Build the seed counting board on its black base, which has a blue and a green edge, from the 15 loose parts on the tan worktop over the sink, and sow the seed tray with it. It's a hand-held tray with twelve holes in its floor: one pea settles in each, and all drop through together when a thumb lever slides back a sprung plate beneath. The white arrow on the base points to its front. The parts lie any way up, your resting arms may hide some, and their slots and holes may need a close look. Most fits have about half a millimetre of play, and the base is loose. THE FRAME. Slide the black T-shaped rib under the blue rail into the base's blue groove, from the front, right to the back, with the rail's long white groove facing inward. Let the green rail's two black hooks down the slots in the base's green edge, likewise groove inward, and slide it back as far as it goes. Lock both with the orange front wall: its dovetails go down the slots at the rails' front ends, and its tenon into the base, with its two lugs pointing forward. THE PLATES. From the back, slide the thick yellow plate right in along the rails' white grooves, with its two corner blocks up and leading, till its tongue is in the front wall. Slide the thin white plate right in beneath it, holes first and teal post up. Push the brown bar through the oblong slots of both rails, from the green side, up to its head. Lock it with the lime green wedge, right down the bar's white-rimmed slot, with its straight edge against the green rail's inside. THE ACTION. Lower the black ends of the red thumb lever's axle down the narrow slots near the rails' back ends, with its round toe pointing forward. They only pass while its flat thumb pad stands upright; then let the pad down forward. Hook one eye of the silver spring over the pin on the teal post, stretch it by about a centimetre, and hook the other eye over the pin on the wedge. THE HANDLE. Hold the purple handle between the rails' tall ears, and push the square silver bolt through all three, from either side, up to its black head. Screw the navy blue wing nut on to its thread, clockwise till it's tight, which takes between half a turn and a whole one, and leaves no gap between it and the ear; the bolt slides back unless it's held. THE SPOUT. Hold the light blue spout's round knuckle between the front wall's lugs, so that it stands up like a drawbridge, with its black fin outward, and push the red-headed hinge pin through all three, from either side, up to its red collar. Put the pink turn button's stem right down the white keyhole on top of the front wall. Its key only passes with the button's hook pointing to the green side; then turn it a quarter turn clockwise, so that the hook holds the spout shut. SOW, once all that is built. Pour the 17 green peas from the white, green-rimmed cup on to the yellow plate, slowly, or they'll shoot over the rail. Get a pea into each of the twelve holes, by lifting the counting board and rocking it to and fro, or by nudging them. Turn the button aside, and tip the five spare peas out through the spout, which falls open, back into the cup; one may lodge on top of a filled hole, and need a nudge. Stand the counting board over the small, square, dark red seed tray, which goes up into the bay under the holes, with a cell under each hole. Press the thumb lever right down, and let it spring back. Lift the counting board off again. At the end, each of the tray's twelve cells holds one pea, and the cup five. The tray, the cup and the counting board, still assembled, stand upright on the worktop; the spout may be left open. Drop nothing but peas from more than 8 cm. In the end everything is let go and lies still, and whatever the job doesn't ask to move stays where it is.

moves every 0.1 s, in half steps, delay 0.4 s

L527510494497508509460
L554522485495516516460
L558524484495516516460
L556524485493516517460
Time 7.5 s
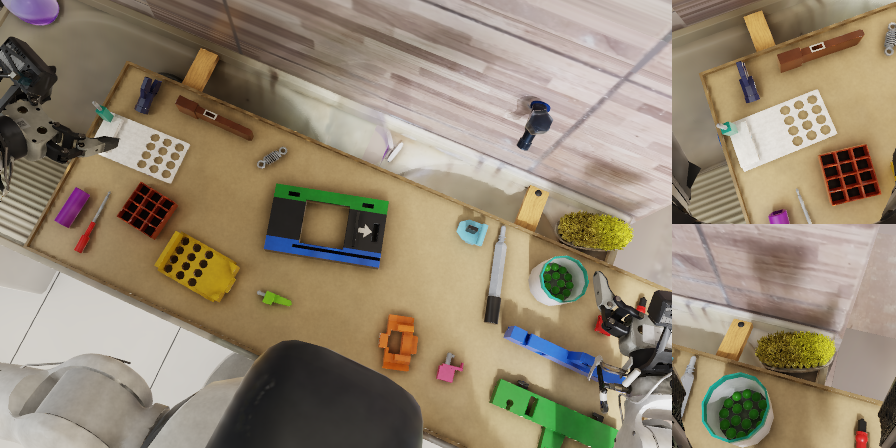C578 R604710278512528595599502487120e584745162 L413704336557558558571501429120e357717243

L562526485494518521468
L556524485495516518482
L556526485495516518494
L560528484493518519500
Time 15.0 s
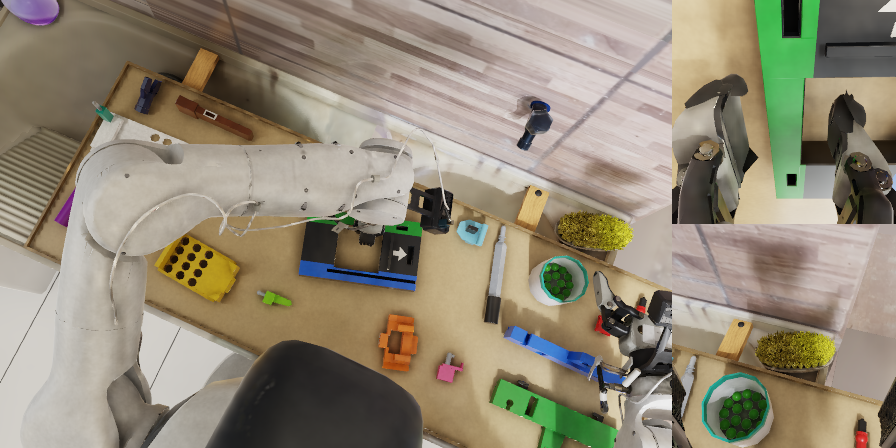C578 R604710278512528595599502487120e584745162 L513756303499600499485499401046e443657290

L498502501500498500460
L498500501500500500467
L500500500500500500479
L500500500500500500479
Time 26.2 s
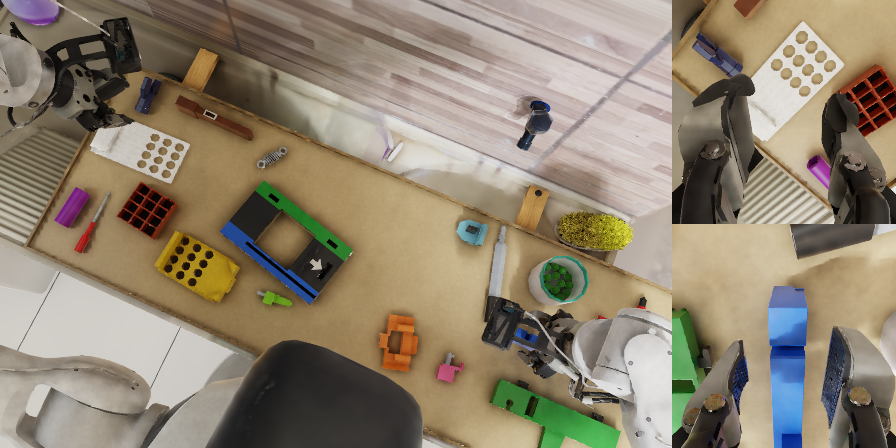C578 R575749254476597510542501591047e602674172 L419715340539591514535500406038e364665259

R500500500500502500460
R500500500500502500460
R500500500501500502467
R500498500500500500479
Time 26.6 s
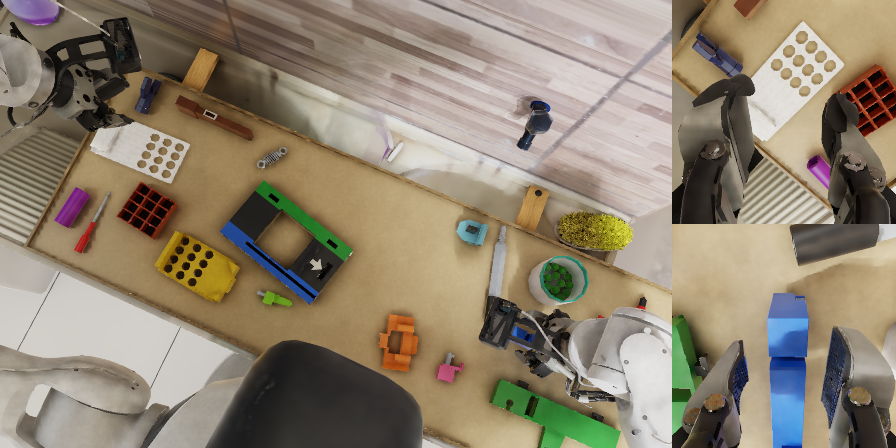C578 R574751254476597510542501591047e603675173 L420715340539591514535500406038e364665259

R501500502500500500479
R501500502500500500479
hold
hold
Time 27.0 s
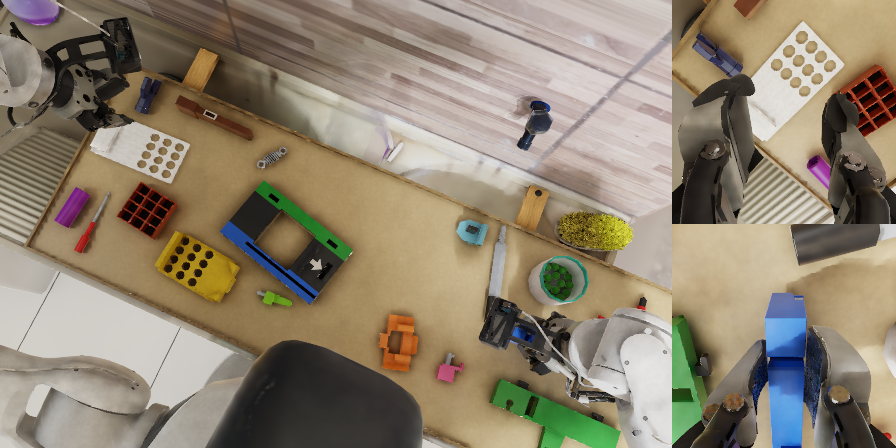C578 R574751254476597510543501591021e603675172 L420715340539591514535500406038e364665259

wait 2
R500482500
R500464500
R505444509502500501490
R509432516 Le505484496
R514428519504500501490 Le507482496
R510456512e495488497
R500456515508500506490
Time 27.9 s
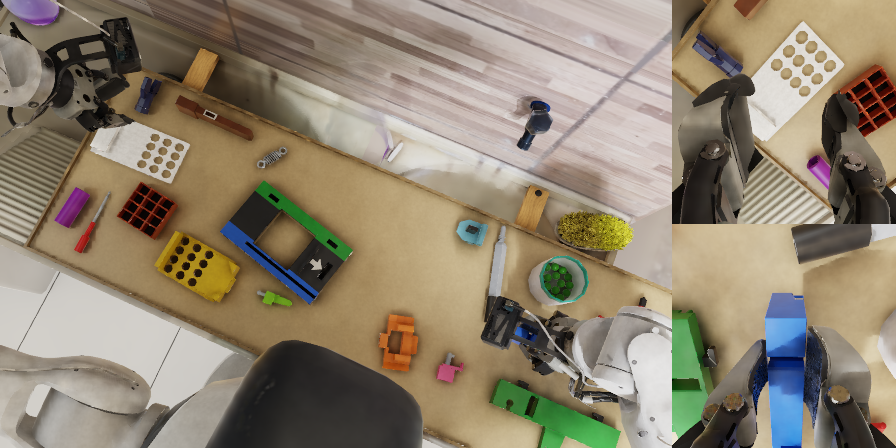C578 R574746255475596510542502591021e602673172 L420715340539591514535500406038e364665259

R487442519510498514490
R488430522513498515490
R475436522517496520490
R461444524518494526490
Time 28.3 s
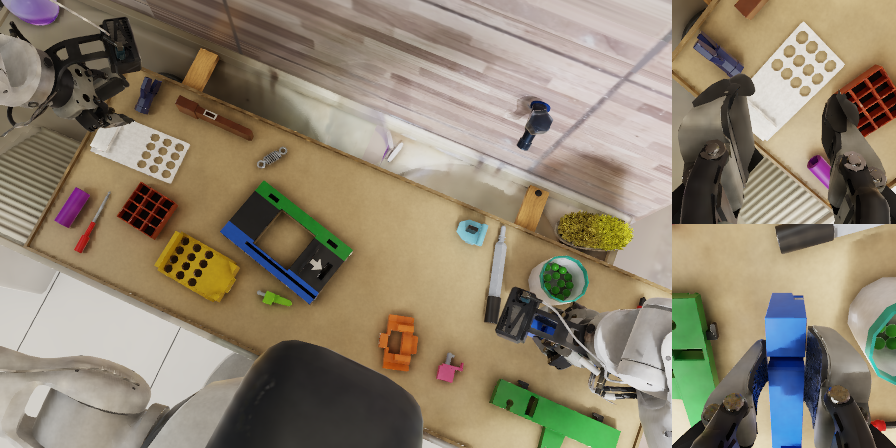C578 R575734257473596512542500591021e601669172 L419715340539591514535500406038e364663258

R471468515512494519490
R464476513513494521490
R446472516517492528490
R434474518516490531490
